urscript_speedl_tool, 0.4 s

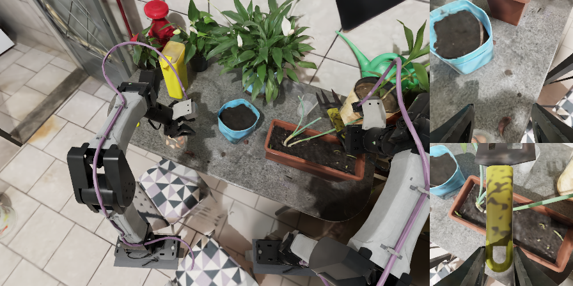R 359 502 288, -7 80 59, 100 2 9, 25. L -71 624 388, 73 68 5, 9 -2 -100, 51. Camera 832, 1 89 46, 100 -1 0

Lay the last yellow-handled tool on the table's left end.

speedl(in_tool([0.033, -0.110, 0.082, 0.44, -0.11, -0.49]), a=5) # right
rq_move(222) # right
speedl(in_tool([0.024, 0.021, 0.053, -0.13, 0.05, 0.20]), a=5) # left
rq_move(111) # left
